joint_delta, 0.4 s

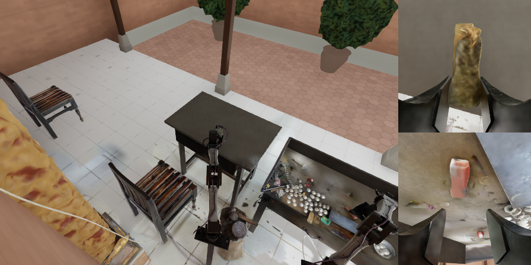R joints -33 125 105 -66 -7 106, 407 -508 64, 13 7 -99, -66 75 -3, 56. L joints 16 149 134 -11 20 10, 681 453 108, 90 -9 -42, -11 -99 -1, 36. Camera -433 259 1379, 66 21 -72, 30 -95 0

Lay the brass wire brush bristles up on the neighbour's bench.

R487527511524527538499 L510549537524481475464
